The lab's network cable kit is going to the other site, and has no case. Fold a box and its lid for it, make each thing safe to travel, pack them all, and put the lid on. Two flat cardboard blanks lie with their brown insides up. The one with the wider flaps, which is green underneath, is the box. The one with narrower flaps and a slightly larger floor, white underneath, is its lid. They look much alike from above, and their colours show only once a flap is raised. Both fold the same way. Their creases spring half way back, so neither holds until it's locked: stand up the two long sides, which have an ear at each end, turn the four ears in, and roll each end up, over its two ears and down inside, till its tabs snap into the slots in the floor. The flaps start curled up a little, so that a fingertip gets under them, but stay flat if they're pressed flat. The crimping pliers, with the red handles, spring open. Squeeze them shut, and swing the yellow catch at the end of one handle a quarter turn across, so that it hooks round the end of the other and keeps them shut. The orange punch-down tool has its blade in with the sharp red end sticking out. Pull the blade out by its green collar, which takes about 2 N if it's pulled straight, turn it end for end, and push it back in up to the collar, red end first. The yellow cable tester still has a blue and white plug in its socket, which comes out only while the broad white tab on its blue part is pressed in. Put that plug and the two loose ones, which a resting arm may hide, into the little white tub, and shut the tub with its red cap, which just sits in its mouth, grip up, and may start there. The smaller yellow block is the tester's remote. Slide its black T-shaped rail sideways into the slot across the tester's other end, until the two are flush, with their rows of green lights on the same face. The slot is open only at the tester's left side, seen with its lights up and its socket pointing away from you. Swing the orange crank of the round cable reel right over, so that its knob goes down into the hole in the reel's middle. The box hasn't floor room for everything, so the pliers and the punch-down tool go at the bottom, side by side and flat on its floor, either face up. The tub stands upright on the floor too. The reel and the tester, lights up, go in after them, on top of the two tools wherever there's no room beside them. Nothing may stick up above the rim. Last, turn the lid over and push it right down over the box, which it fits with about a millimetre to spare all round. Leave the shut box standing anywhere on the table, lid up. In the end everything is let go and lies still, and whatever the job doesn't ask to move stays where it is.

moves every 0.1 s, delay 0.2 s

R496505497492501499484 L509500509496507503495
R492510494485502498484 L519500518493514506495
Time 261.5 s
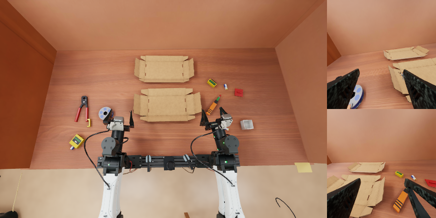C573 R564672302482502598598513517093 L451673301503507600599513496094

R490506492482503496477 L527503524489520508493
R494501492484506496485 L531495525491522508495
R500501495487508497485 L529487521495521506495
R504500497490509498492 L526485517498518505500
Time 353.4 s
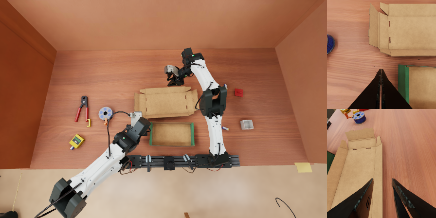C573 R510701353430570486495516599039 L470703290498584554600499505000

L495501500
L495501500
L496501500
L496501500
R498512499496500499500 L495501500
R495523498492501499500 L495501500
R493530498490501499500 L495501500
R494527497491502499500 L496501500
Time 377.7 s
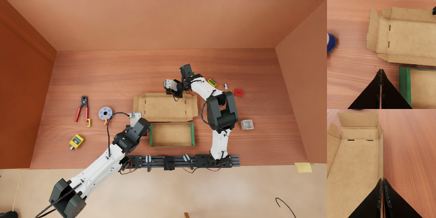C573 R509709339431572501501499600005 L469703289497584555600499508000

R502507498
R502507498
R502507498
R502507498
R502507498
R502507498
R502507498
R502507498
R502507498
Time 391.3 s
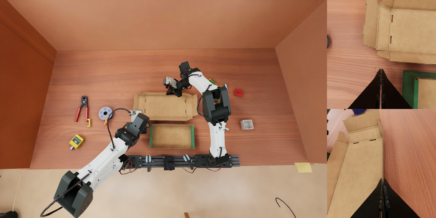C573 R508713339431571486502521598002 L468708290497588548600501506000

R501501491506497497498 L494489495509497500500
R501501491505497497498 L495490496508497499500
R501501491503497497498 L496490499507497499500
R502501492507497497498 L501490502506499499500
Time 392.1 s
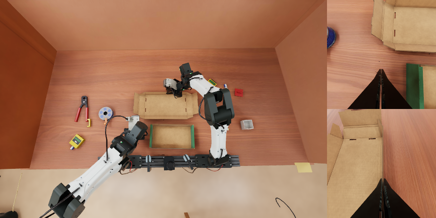C573 R509713341431572497501505600002 L465708285496585552600501506000

R501500490 L506487506505501498500
R501500490 L506487506505501497500
R501500490 L506486506505501497500
R501500490 L506486506505501497500
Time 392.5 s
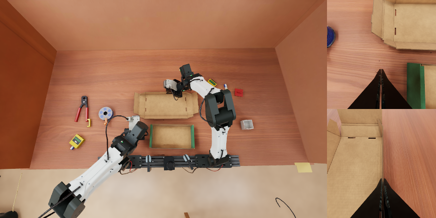C573 R509713341431572500500500600002 L465708285496586552600502505000

R501500490 L506486506505500497500
R501500492 L506486507505500497500
R500500494 L506486507505500498500
R499500496 L506486507505500498500
R499500497 L506485507506500497500
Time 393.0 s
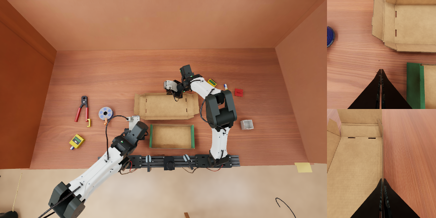C573 R509712339432573500499500600002 L466708285496586551600502505000

R499501498 L506484507506500497500
R499501498 L506485507506500497500
R499501498 L506484507506500497500
R499501498 L506484507506500497500
R499501498 L506484507506500497500
R499501498 L506484507506500497500
R500501498 L506484507506500497500
R500501498 L505486507506500497500
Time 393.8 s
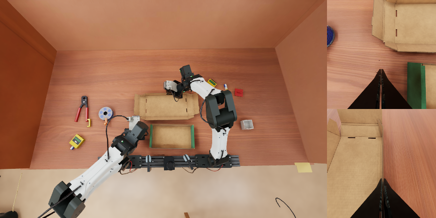C573 R509712339432573500499499600002 L466709284496586551600502505000

L503489506505499498500
R501501498 L501493504503499499500
L501495504
L501495504
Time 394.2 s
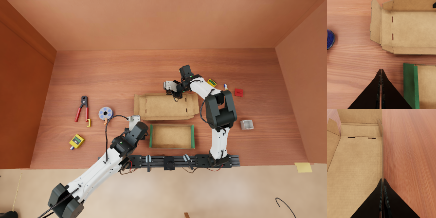C573 R509712339432573500499499600002 L467706285498584554600500504000

L501495504
L501495503
L501495504
L501495504
L501495503
L501495504
L501495504
L501495503
L500507507
L500519511503497500500
L497533511502497501500
L489546504498496505500
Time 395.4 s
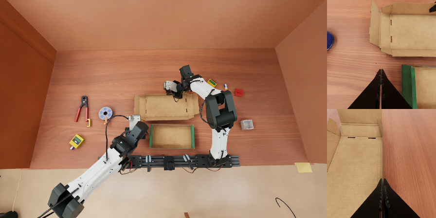C573 R509712339432573500499499600002 L470705289502581559600495504000

L486534503499496506500
L486519504502497506500
L491503517504499503500
L496496527503500502500
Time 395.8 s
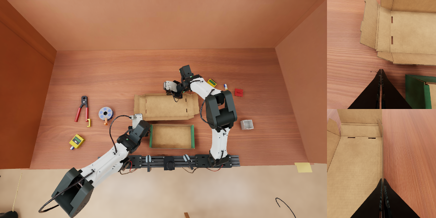C573 R509712339432573500499499600002 L469715292499580560600496507000

L500494528501501501500
L505489533494503499500
L504487536487503499500
L504480537482504499500
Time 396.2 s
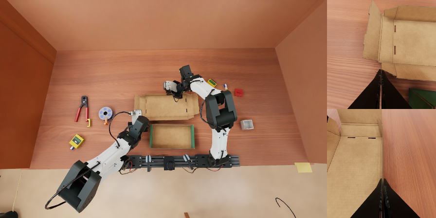C573 R509712339432573500499499600002 L468714299496580560599498510000

L505474537481505497500
L505476540484505496500
L504481543487505495500
L503488539488505496500
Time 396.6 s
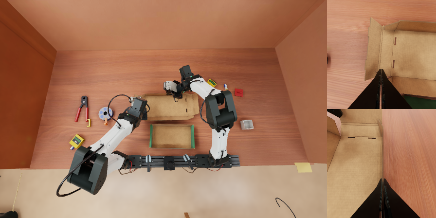C573 R509712339432573500499499600002 L467707311494590542599501511000

L501494540489504496500
L501498542490504497500
L499501543490503497500
L498504543490503497500
